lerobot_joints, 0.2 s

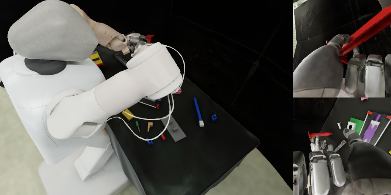R joints 138 -24 -54 114 -136 -12 -14, 461 13 276, 77 13 -62, 1 -98 -19, 49, tips -52 -68 201, -47 -126 200, -22 -78 97, -3 -80 91, 16 -85 80. L joints 90 -36 -50 56 23 -7 33, 635 249 143, 47 -87 -18, 76 50 -41, 20, tips -41 82 194, -41 112 195, -25 78 97, -3 80 93, 15 86 83. Camera -18 -594 950, 36 49 -79, 80 -61 -1
{"right_j1.pos": 138.3, "right_j2.pos": -24.1, "right_j3.pos": -53.9, "right_j4.pos": 113.8, "right_j5.pos": -136.0, "right_j6.pos": -12.3, "right_j7.pos": -14.0, "right_grip.pos": 52, "right_thumb_x.pos": -51.7, "right_thumb_y.pos": -67.8, "right_thumb_z.pos": 201.1, "right_index_x.pos": -47.4, "right_index_y.pos": -126.4, "right_index_z.pos": 200.4, "right_middle_x.pos": -21.8, "right_middle_y.pos": -78.3, "right_middle_z.pos": 97.3, "right_ring_x.pos": -2.6, "right_ring_y.pos": -79.6, "right_ring_z.pos": 90.7, "right_little_x.pos": 15.7, "right_little_y.pos": -85.5, "right_little_z.pos": 80.2, "left_j1.pos": 90.3, "left_j2.pos": -35.8, "left_j3.pos": -49.9, "left_j4.pos": 56.3, "left_j5.pos": 22.8, "left_j6.pos": -6.8, "left_j7.pos": 33.1, "left_grip.pos": 20, "left_thumb_x.pos": -41.4, "left_thumb_y.pos": 82.2, "left_thumb_z.pos": 193.7, "left_index_x.pos": -41.1, "left_index_y.pos": 111.6, "left_index_z.pos": 194.5, "left_middle_x.pos": -24.6, "left_middle_y.pos": 78.4, "left_middle_z.pos": 97.4, "left_ring_x.pos": -2.9, "left_ring_y.pos": 80.1, "left_ring_z.pos": 93.4, "left_little_x.pos": 15.0, "left_little_y.pos": 85.5, "left_little_z.pos": 82.9}

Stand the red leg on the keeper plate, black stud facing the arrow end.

{"right_j1.pos": 138.3, "right_j2.pos": -24.1, "right_j3.pos": -53.9, "right_j4.pos": 113.8, "right_j5.pos": -136.0, "right_j6.pos": -12.3, "right_j7.pos": -14.0, "right_grip.pos": 54, "right_thumb_x.pos": -51.6, "right_thumb_y.pos": -67.9, "right_thumb_z.pos": 201.1, "right_index_x.pos": -47.2, "right_index_y.pos": -126.0, "right_index_z.pos": 200.3, "right_middle_x.pos": -21.8, "right_middle_y.pos": -78.3, "right_middle_z.pos": 97.3, "right_ring_x.pos": -2.6, "right_ring_y.pos": -79.6, "right_ring_z.pos": 90.7, "right_little_x.pos": 15.7, "right_little_y.pos": -85.5, "right_little_z.pos": 80.2, "left_j1.pos": 87.6, "left_j2.pos": -36.8, "left_j3.pos": -44.4, "left_j4.pos": 62.5, "left_j5.pos": 33.5, "left_j6.pos": -5.3, "left_j7.pos": 31.8, "left_grip.pos": 3, "left_thumb_x.pos": -41.5, "left_thumb_y.pos": 82.2, "left_thumb_z.pos": 193.7, "left_index_x.pos": -41.1, "left_index_y.pos": 111.6, "left_index_z.pos": 194.5, "left_middle_x.pos": -24.7, "left_middle_y.pos": 78.4, "left_middle_z.pos": 97.4, "left_ring_x.pos": -2.9, "left_ring_y.pos": 80.1, "left_ring_z.pos": 93.4, "left_little_x.pos": 15.0, "left_little_y.pos": 85.5, "left_little_z.pos": 82.9}
